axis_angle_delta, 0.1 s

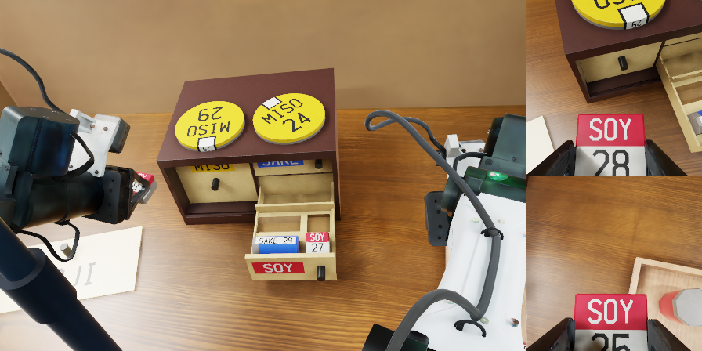R 310 -303 166, 60 9 -80, 12 -99 -2, 37. L 273 141 261, 74 -13 -66, -17 -99 0, 37. Camera -116 -201 700, 66 24 -71, 18 -97 -16

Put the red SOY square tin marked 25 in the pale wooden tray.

right position: 0.4 -2.2 1.7; rotation: -0.14 -0.62 0.78 6.6; gripper: 0.0
left position: 0.0 0.0 0.0; gripper: 0.0
